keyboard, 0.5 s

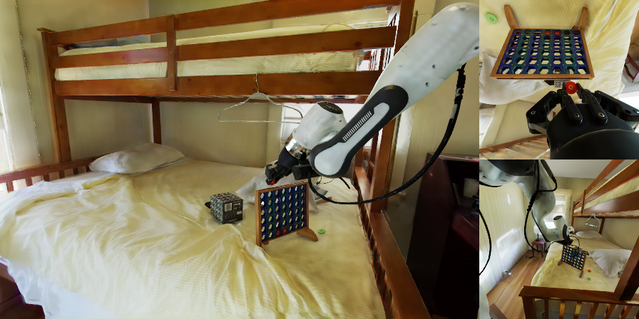R 125 248 831, -35 78 52, -84 -1 -55, 31. Camera 523, 0 20 98, 100 -2 0

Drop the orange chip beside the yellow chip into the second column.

> f1 x30
